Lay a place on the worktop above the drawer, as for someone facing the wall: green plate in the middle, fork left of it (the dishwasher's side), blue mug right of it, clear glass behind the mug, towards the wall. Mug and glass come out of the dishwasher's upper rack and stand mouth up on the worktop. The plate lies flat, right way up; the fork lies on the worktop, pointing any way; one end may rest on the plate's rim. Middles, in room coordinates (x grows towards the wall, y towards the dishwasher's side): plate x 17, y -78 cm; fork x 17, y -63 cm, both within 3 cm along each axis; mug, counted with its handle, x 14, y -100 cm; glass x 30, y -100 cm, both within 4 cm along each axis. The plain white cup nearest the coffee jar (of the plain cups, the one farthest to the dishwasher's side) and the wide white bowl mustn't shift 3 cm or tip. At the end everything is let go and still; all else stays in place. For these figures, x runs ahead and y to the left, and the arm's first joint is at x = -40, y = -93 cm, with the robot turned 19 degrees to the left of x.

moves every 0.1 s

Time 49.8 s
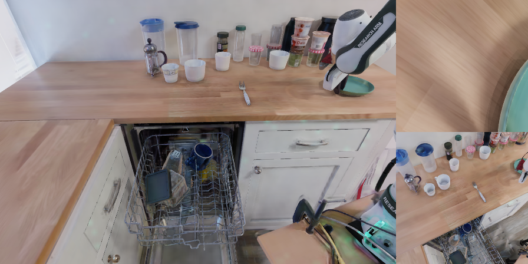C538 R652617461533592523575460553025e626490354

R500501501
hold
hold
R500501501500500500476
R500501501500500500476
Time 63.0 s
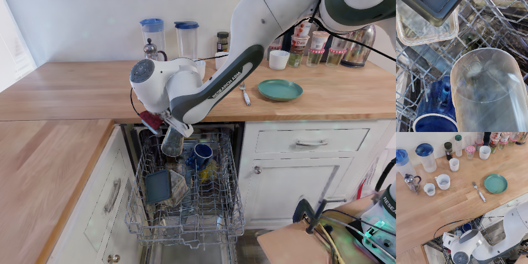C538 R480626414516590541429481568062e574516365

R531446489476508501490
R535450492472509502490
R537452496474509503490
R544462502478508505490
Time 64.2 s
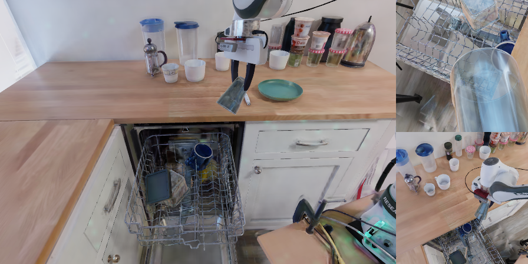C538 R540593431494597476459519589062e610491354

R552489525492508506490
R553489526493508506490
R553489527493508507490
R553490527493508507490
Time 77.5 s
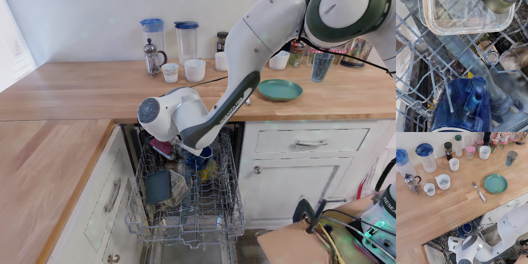C538 R486649413523583550423484562043e567526368

R496527499500515508500
R497525500499512507500
R498524502499510506500
R499521504499508505500
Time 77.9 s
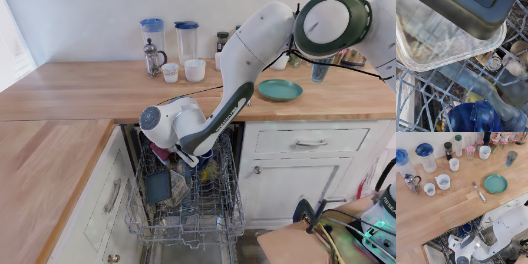C538 R485660414523586546436478574043e564533369

R500519504499507504500
R500518504499506503500
R501517505499506503500
R501516506499505502500
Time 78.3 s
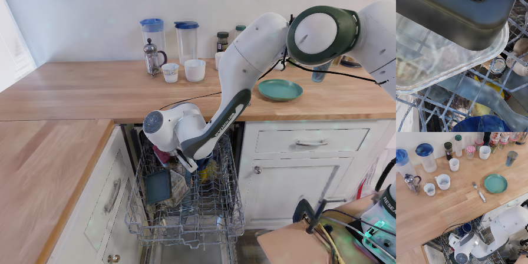C538 R486667415523587543444476579043e563538371

R501515506499504502500
R501513506499503502500
R501512506499503502500
R502512506500503502500
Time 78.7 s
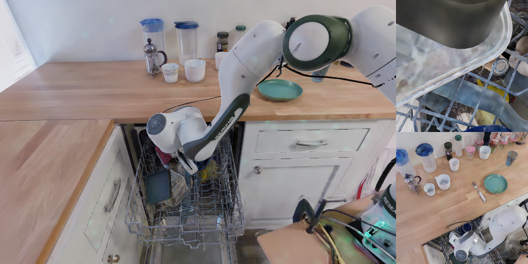C538 R487673418522588541449475582043e563541373

R501511505500503501500
R500507503
R499502502
hold
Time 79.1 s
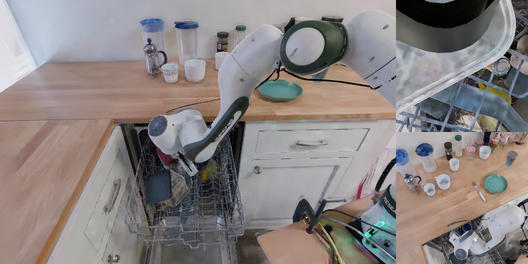C538 R487675419523589541451474583043e563543373

hold
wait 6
R500499500500500500460
R500499500500500500460
R500500500500500500473
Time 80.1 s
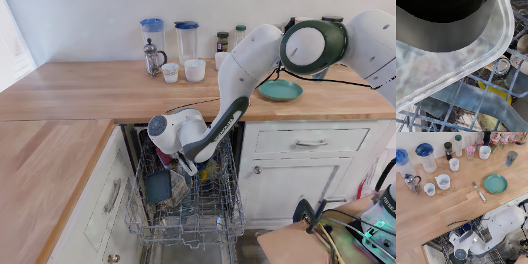C538 R487675419523589541451475583020e562543373

R500500500500499500480
R500500500500499500480
R500500500500500501480
R500494499501500500490
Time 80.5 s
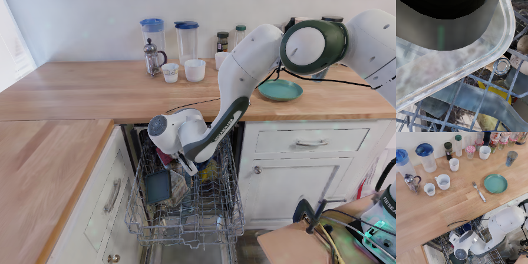C538 R487675419522589541450475583020e562543373

R501489498502500498490
R501483497504501497490
R501481496505501496490
R503480495505501496490
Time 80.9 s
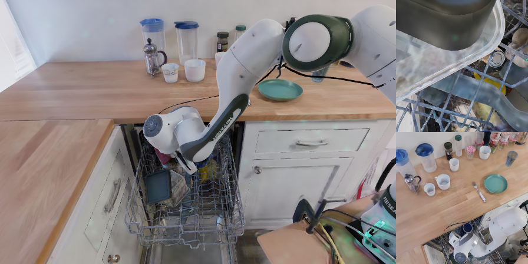C538 R488669417526585545450472582020e562540370

R504479496505501496490
R504479496505500496490
R505480495505500496490
R504489496503500498490
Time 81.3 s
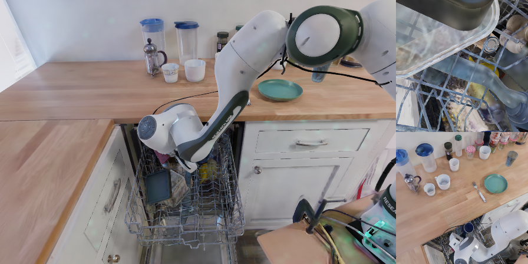C538 R489662415531581550448470580020e561536367

R502495499
R501499502
hold
hold
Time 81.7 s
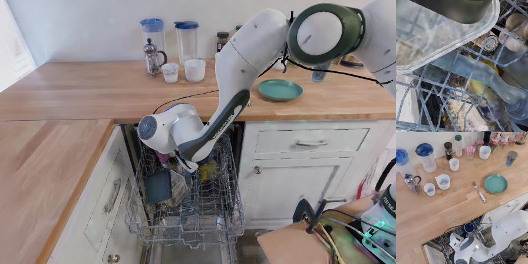C538 R489661415531581550448470580020e561535366

hold
hold
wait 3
R502491497503501499490
R505481493505501497490
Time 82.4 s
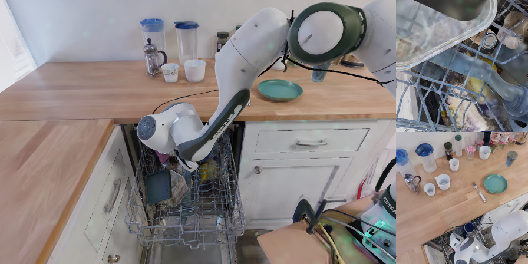C538 R490659415532579552448468580020e561533366

R508472487506501497490
R509471484505501498490
R511472484504502499490
R511472484503503500490
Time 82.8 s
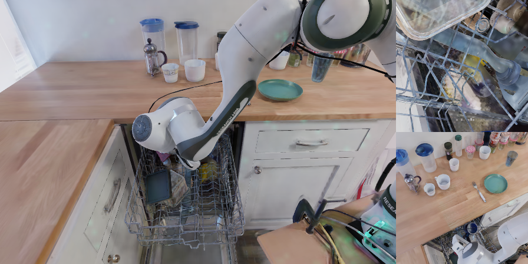C538 R493647409535574557449464578020e563524360

R512469482500502501490
R513467482498502502490
R516464486494502503490
R517463488492501504490
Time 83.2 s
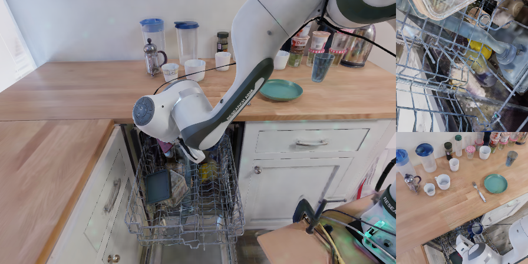C538 R498632402534577553452466581020e572512356

R520460492488501506490
R522458494485501507490
R527456500482502508490
R531455505481502508490
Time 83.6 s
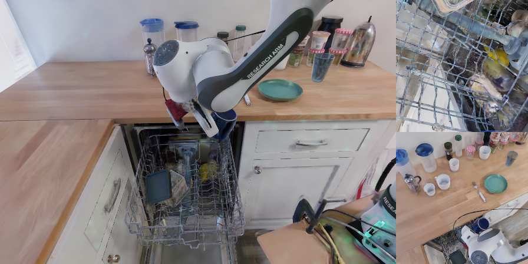C538 R507614402527590535457479588020e589497350

R538459510481502507490
R542461515481503506490
R548469521483504505490
R550475525485504505490
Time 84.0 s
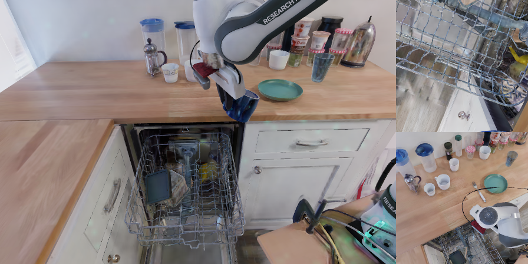C538 R526599409520597510462498593020e604489341

R551480525487504504490
R550480525487504504490
R550478526488503503490
R550477527487503504490
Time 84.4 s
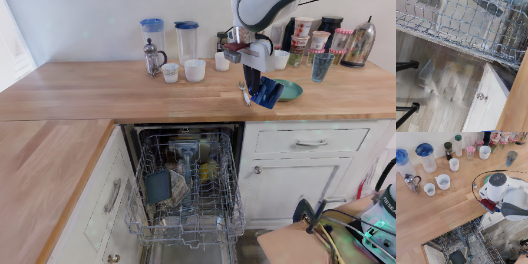C538 R549590419516598491467514593020e611487337

R550478527487504504490
R550478527488505504490
R551481528490505506490
R550483528491506509490
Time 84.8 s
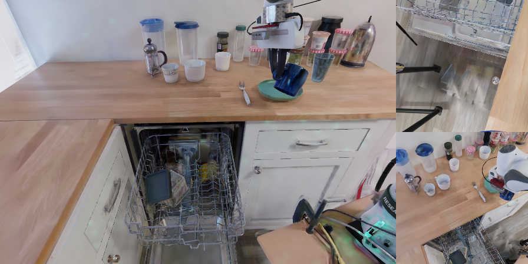C538 R571582429507596475471526592020e615487340

R553487529494509513490
R553490529497510516490
R553495527500512519490
R553497527502514521490
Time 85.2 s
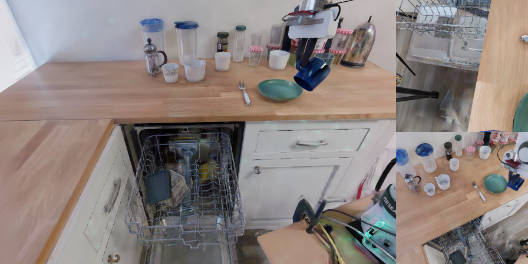C538 R595579440480594472480524595020e620487343

R552500526506515524490
R550503525508516525490
R547505523508517525490
R545505523508517525490
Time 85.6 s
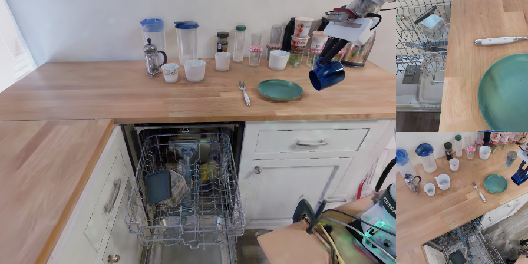C538 R616580449444582490497510599020e626487344

R545505526509517524490
R547505525509517524490
R537514519506512519490
R528523515504508513490
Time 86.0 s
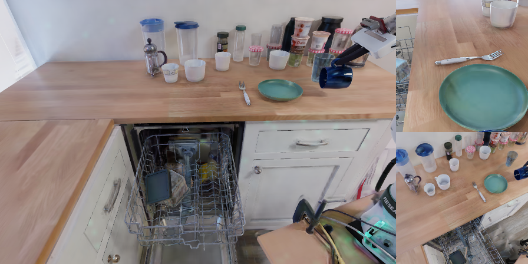C538 R634584456423562512516501599020e633490352

R512527510502504505490
R505522506502502501490
R502511502
R502507503
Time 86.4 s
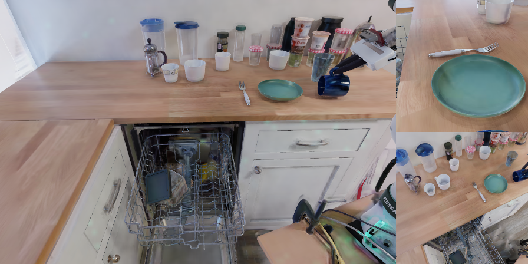C538 R635592457421560514517500599020e634493358

R502504504500502500514
R502502503500502500511
R502500503499502493509
R503502502497501484500
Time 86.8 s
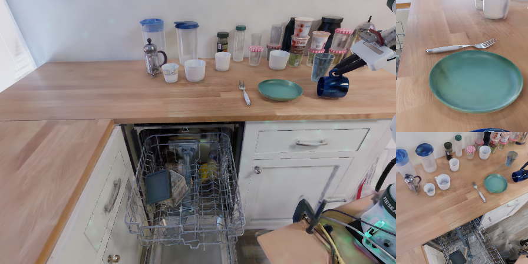C538 R636593458425565514518500598031e633492356

R501502501495501473500
R501502500494501469500
R504504499494502467500
R505505499494502467500
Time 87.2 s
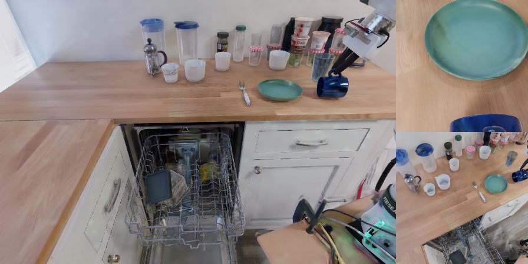C538 R636593457460591506518501598031e628488348

R506504500495501466500
R504502500495501466500
R505501501495501467500
R505501501495501467500
